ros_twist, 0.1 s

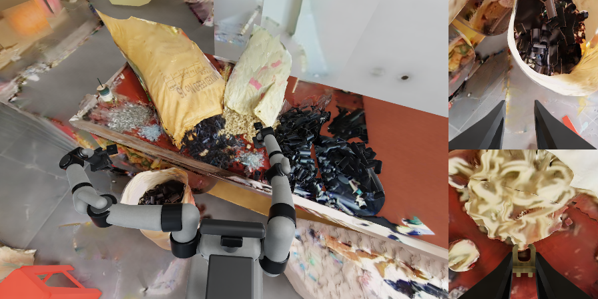R 626 -141 11, 34 12 -93, 34 -94 0, 20. L 331 589 176, 15 -31 -94, -90 -43 0, 27. Camera -163 20 1174, 53 3 -85, 7 -100 1

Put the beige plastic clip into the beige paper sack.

right_twist: {linear: {x: -0.002, y: 0.010, z: 0.052}, angular: {x: 0.00, y: 0.00, z: 0.00}}
right_gripper: {position: 0.017}
left_twist: {linear: {x: 0.000, y: 0.000, z: 0.000}, angular: {x: 0.00, y: 0.00, z: 0.00}}
left_gripper: {position: 0.027}
